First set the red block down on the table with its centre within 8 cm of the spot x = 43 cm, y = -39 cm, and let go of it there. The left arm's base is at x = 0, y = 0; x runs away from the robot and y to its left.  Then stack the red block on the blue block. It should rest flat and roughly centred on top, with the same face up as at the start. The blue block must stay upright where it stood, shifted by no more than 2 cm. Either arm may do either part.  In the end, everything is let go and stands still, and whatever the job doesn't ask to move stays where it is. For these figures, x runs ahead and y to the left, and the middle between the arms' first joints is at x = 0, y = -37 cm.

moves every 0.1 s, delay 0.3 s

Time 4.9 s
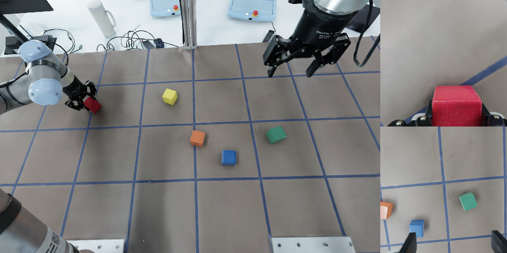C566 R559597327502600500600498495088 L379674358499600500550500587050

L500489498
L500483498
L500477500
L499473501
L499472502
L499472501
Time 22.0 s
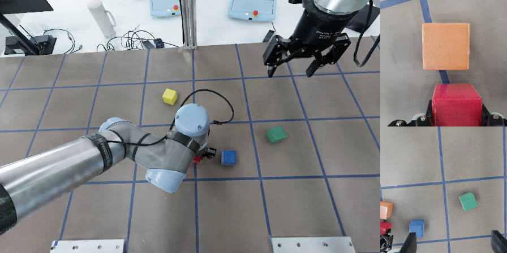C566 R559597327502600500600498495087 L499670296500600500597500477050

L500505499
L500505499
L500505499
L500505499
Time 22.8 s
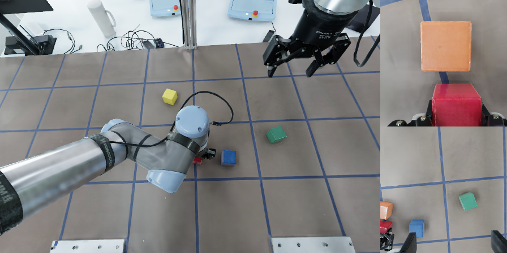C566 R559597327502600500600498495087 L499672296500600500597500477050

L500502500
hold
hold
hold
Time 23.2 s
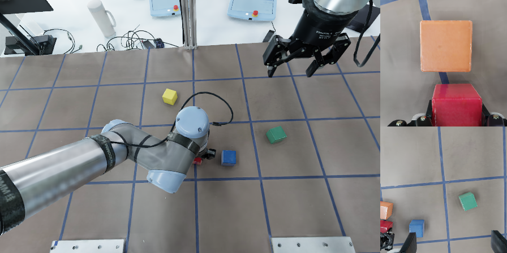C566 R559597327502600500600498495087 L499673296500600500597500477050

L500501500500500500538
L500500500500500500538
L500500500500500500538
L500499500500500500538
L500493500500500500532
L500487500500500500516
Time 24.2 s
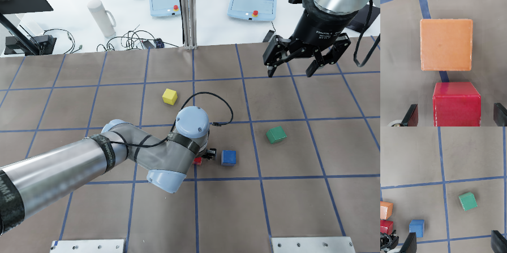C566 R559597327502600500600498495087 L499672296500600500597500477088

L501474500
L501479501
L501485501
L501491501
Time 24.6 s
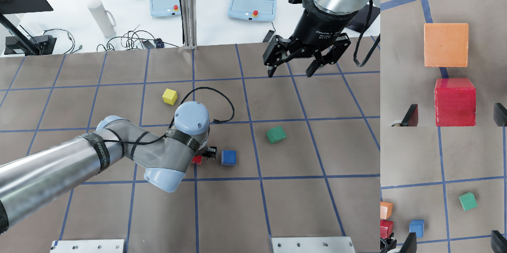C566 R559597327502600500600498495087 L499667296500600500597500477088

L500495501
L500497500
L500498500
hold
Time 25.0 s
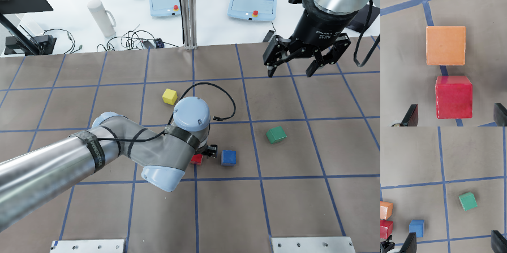C566 R559597327502600500600498495087 L499663296500600500597500477088

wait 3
L492494504
L468479514500496500500
L434458525500492500500
L397437532500488500500
L410445526500490500500
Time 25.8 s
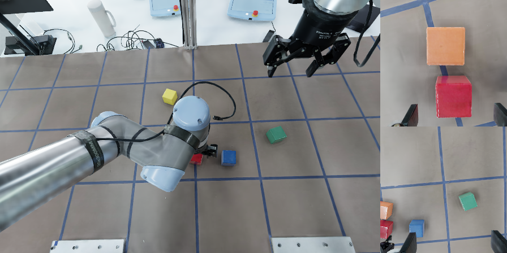C566 R559597327502600500600498495087 L499662296500600500597500477088

L389435521499487500500
L378431510499486500500
L400445505499488500500
L396443495500487500500
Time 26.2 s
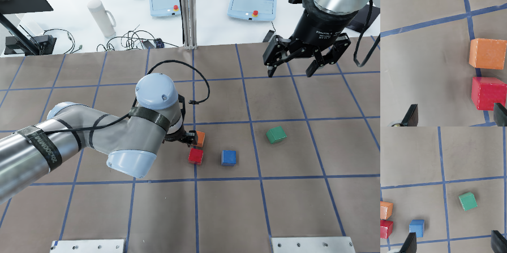C566 R559597327502600500600498495087 L480650303500600500599500485088

L406449488500488500500
L421458486500490500500
L444471487500493500500
L466483491500496500500
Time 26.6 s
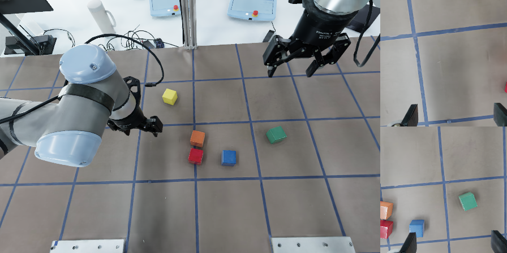C566 R559597327502600500600498495087 L454635305500600500600500495088

L482492494
L492497497
L496499498
L498500499
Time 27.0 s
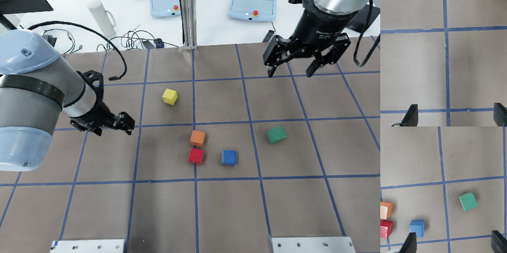C566 R559597327502600500600498495087 L439627302500600500600500502088

hold
hold
hold
R493508501
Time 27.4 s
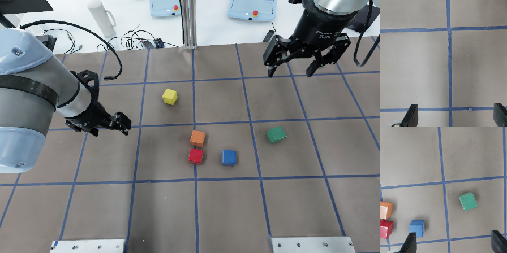C566 R559597327502600500600498495087 L437626302500600500600500503088

R473529502500502500500
R443560499500505500500
R410594491500508501500
R421583490500507501500
R401604474500508501500
R426579476500506501500
R410597458500508501500
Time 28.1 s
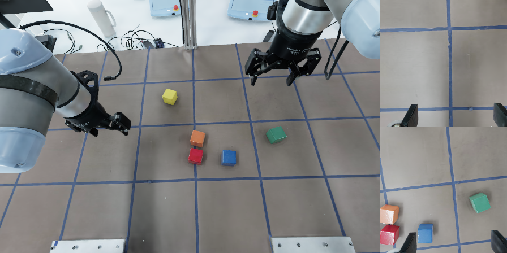C566 R548609327502600500600498492087 L437626302500600500600500503088

R432574464500506501500
R420590446500507501500
R440568455500505500500
R435578441500506500500
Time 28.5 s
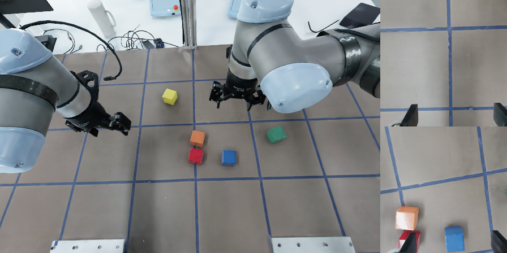C566 R527630321501600500599499486087 L437626302500600500600500503088

R439576435500507500500
R449566440500506500500
R464548454500504501500
R479530470
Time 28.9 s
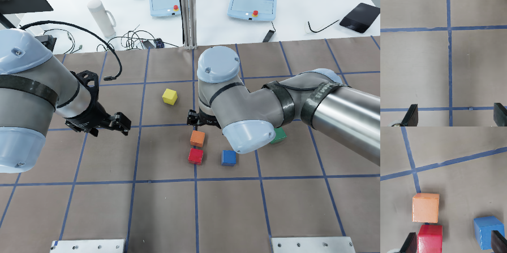C566 R511649310500600500598500481087 L437626302500600500600500503088

R489516483
R495508491
R497504496
R499502498
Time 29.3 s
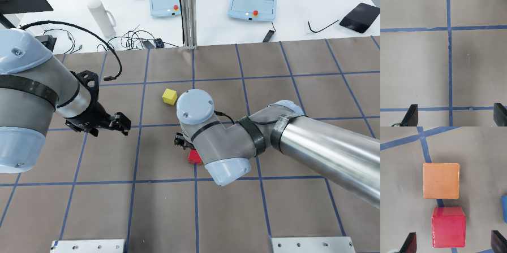C566 R501662298500600500597500477087 L437626302500600500600500503088

hold
hold
hold
R501499502
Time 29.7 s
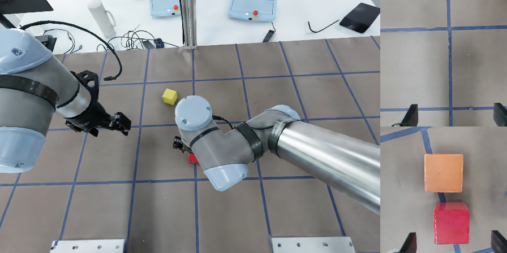C566 R500663296499600500597500477087 L437626302500600500600500503088

R501499502
R501499502
R501499502
hold
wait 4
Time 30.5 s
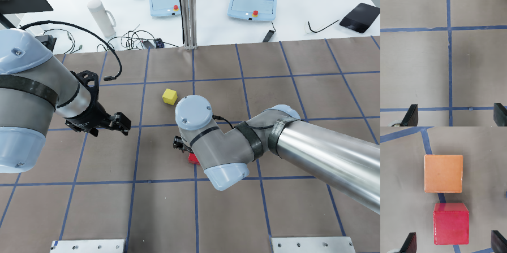C566 R500663296500600500597500477087 L437626302500600500600500503088

R499506499
R499512499
R499518499
R499522498
R499524498
R499525498
R499525498
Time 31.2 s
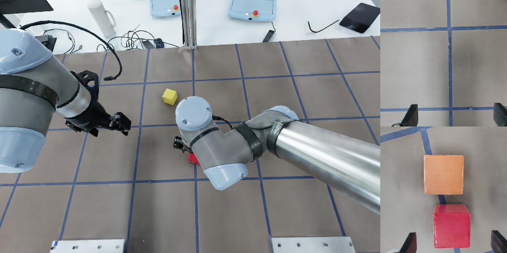C566 R500665296500600500597500477087 L437626302500600500600500503088

R499526498
R499520498
R499515498
R499509499
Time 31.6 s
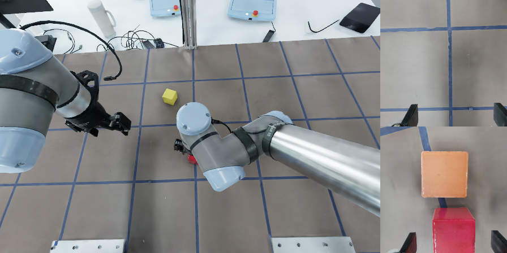C566 R500671296500600500597500477087 L437626302500600500600500503088

R500505499500500499460
R500503499500500499460
R500501499500500500460
hold
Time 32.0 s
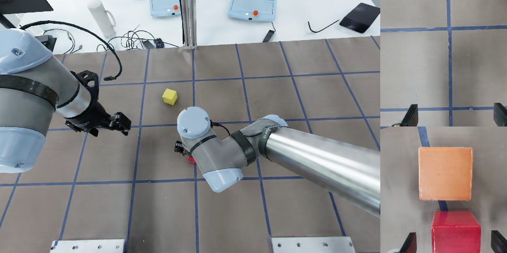C566 R500675296500600500597500477087 L437626302500600500600500503088

R500500499500500500460
R500500499500500500460
R500500499500500500460
R500500499500500500460
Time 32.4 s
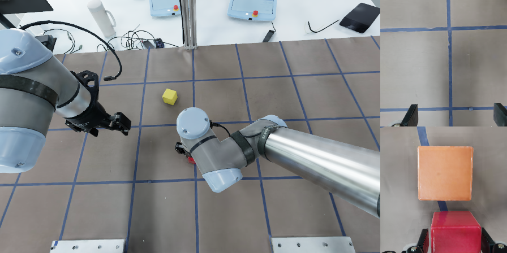C566 R500675296500600500597500477056 L437626302500600500600500503088

R500500499500500500460
hold
hold
hold
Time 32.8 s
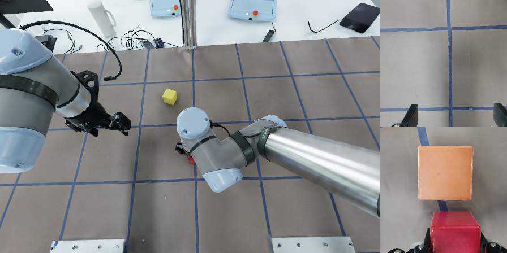C566 R500675296500600500597500477050 L437626302500600500600500503088

hold
R500494500
R500488500
R499482501
R499478501
R499475502
R499474502
R499474502
R499474502
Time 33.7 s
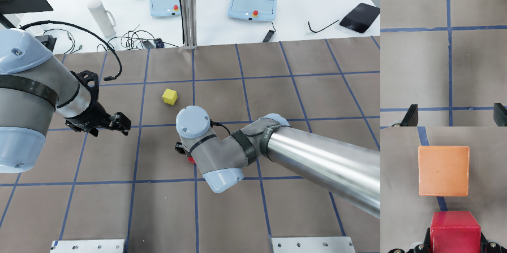C566 R500672295500600500597500477050 L437626302500600500600500503088

R499474502
R499474502
R499474502
R499473501
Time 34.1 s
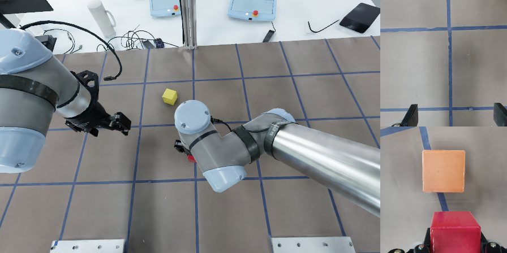C566 R500666295500600500597500477050 L437626302500600500600500503088

R499479501
R500485501
R500491502
R500495502
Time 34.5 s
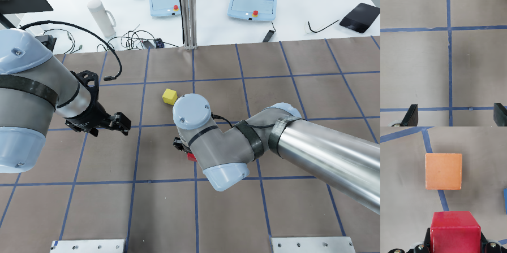C566 R500660295500600500597500477050 L437626302500600500600500503088

R499497502
R499498502
R499498502
R499498502
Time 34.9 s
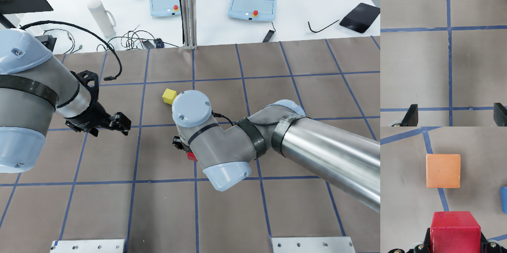C566 R500658295500600500597500477050 L437626302500600500600500503088

R500498502
R500499502
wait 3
R510499502
R534498502500496500490
R564497500500493500490
R589498495500490500490
R598499490500489500490
R586500488500490500490
R561501489500493500490
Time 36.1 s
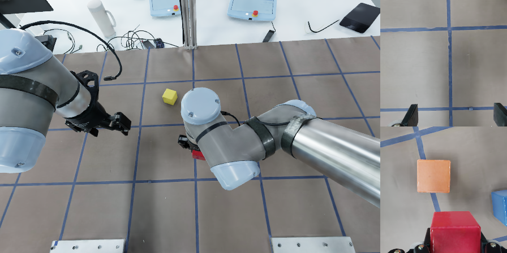C566 R507657296500600500598500479050 L437626302500600500600500503088

R537501492500495500490
R519501495
R509501497
R504501498
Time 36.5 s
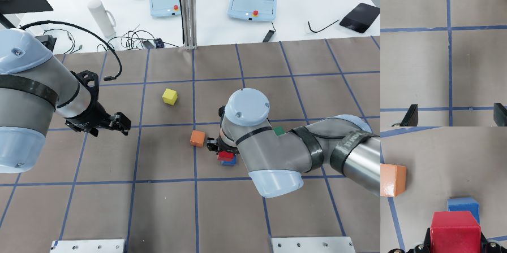C566 R527656294500600500599500487050 L437626302500600500600500503088

R502501499
hold
hold
hold
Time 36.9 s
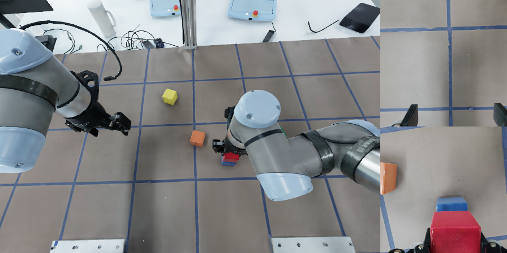C566 R530657293500600500599500489050 L437626302500600500600500503088

hold
R500502500
R500504501
R500506501
R500508501500499500490
R500508501
R500508501
R501507501
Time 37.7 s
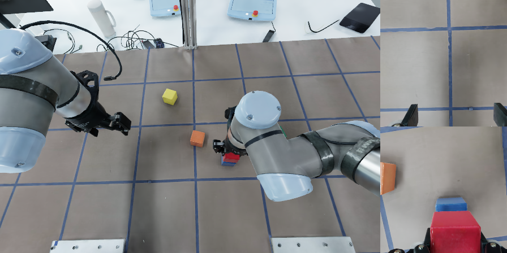C566 R531657294500600500599500490050 L437626302500600500600500503088

R501506501500498500490
R501506501
R500505500
R500505500
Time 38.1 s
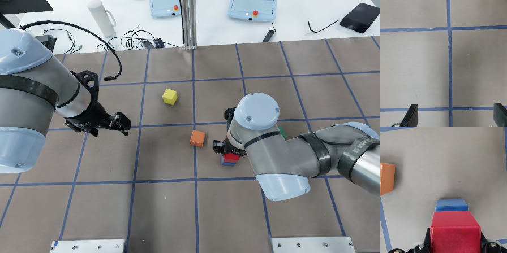C566 R531659294500600500600500490050 L437626302500600500600500503088

R500505500
R500505500
R500505501
R501505501499499500490
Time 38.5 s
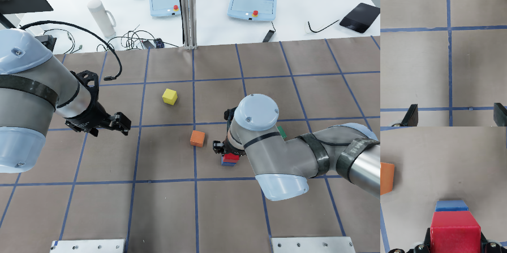C566 R531660294500600500600500492050 L437626302500600500600500503088

R501505501
R501505501
R500505501
R500504501
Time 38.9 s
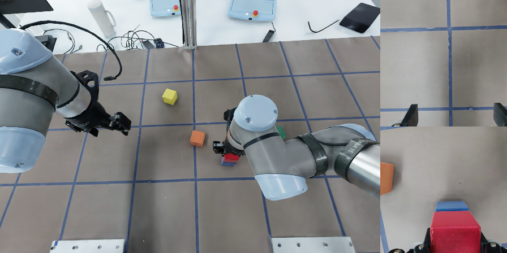C566 R531661294500600500600500492050 L437626302500600500600500503088

R500503500
hold
hold
hold
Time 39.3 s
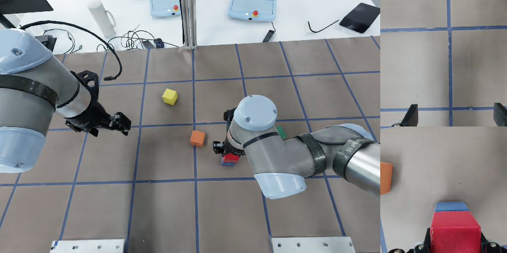C566 R531662294500600500600500492050 L437626302500600500600500503088

R500500500500499500537
R500500500500499500537
R500499500500499500537
R500499500500500500537
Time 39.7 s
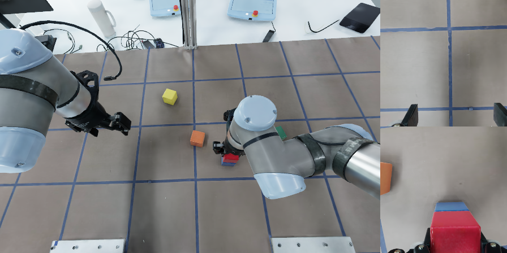C566 R531662294500600500600500493050 L437626302500600500600500503088

R500493500500500500536
R500487500500500500519
R500481500
R500477501
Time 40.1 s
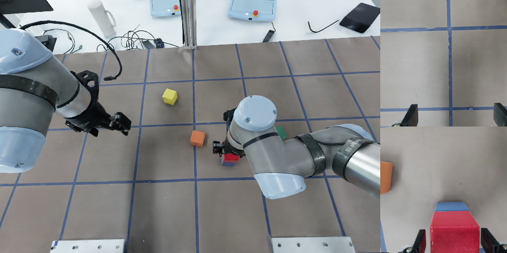C566 R531662294500600500600500493076 L437626302500600500600500503088

R500475501
R500476501
R500475501
R500475501
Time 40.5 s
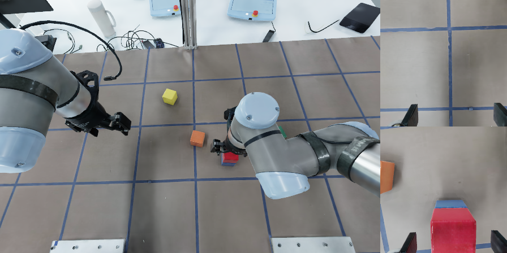C566 R531659294500600500600500493087 L437626302500600500600500503088

R499474501
R499474501
R499474501
R499475501
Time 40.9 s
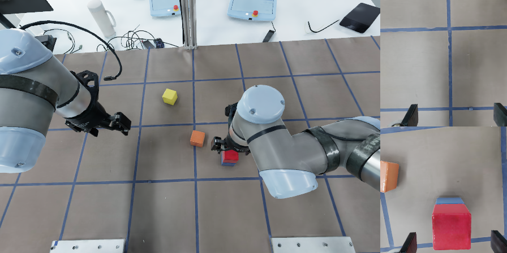C566 R531653294500600500600500493087 L437626302500600500600500503088

R500481500
R500486500
R500492500
R500495500
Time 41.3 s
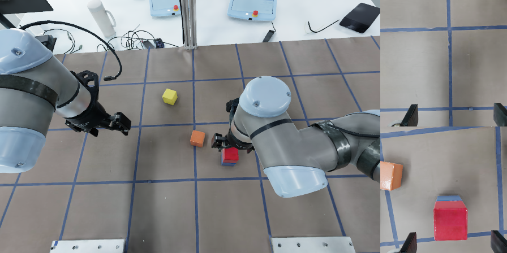C566 R531648294500600500600500493087 L437626302500600500600500503088

R499497501
R499498501
R499498501
R499498501
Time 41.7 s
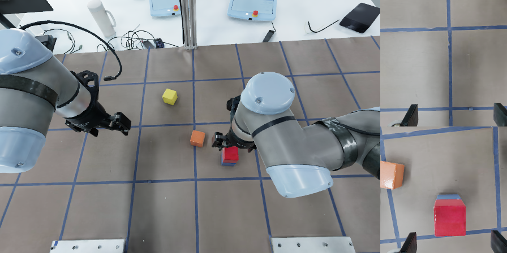C566 R531646294500600500600500493087 L437626302500600500600500503088

hold
hold
hold
hold
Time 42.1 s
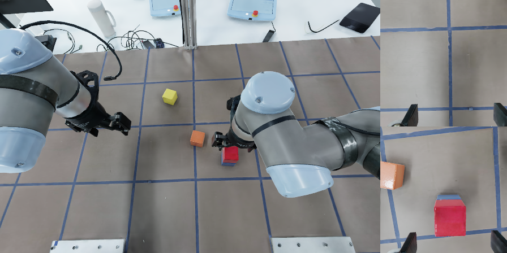C566 R531645294500600500600500493087 L437626302500600500600500503088

hold
hold
hold
hold
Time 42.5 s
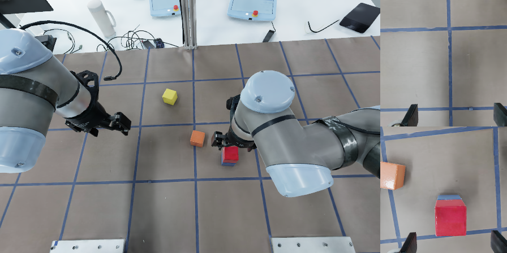C566 R531645294500600500600500493087 L437626302500600500600500503088

hold
hold
hold
hold
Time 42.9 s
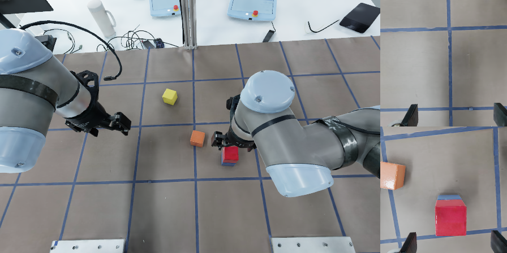C566 R531645295500600500600500493087 L437626302500600500600500503088

done
